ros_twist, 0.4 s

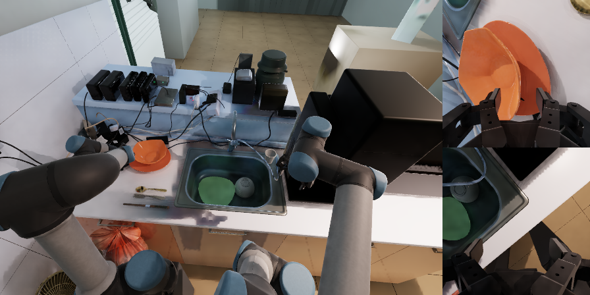R 329 -253 305, 0 -2 -100, -66 -75 1, 85. L 518 538 122, 44 -36 -82, -63 52 -57, 47. Camera -122 6 973, 67 3 -74, 8 -100 2

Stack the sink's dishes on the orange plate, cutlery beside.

right_twist: {linear: {x: 0.000, y: 0.000, z: 0.000}, angular: {x: 0.00, y: 0.00, z: 0.00}}
right_gripper: {position: 0.085}
left_twist: {linear: {x: 0.017, y: -0.019, z: -0.038}, angular: {x: 0.00, y: 0.00, z: 0.03}}
left_gripper: {position: 0.047}
